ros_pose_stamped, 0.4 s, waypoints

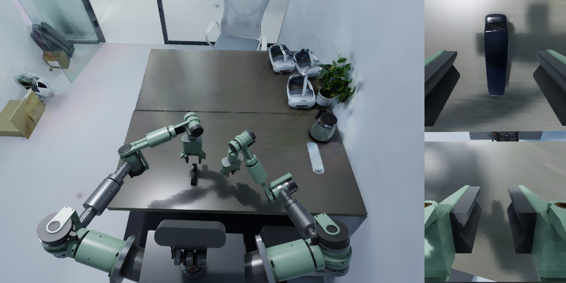R 443 -128 115, 14 -1 -99, 41 -91 7, 21. L 510 70 110, -11 0 -99, 0 -100 0, 58. Camera -124 -50 1249, 56 2 -83, 4 -100 1
right_pose: {position: {x: 0.4426, y: -0.1284, z: 0.1149}, orientation: {x: 0.975, y: 0.214, z: 0.066, w: 0.019}}
right_gripper: {position: 0.0209}
left_pose: {position: {x: 0.5096, y: 0.0700, z: 0.1097}, orientation: {x: -0.999, y: 0.001, z: 0.053, w: 0.002}}
left_gripper: {position: 0.0583}

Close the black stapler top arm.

finished: true
